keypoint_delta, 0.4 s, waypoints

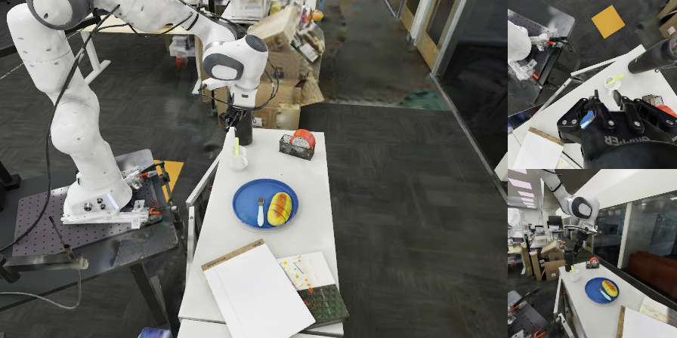R -82 674 945, -27 94 21, 65 1 76, 40. Camera 928, 0 68 73, 100 0 0

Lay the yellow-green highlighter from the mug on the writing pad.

R520588561487474582514487525
